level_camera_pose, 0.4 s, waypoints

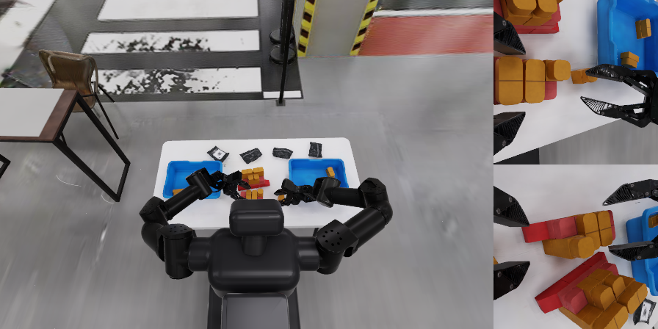R 127 1355 603, -63 74 23, 29 -5 96, 43. L -16 1335 616, 71 71 -3, -4 -1 -100, 68. Camera 1437, -2 86 52, 100 2 0
R532839401437574523529495596043 L496834404571571497496499400068

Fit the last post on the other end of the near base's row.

R540834405456590499491496600047 L478824406565574518530497405059
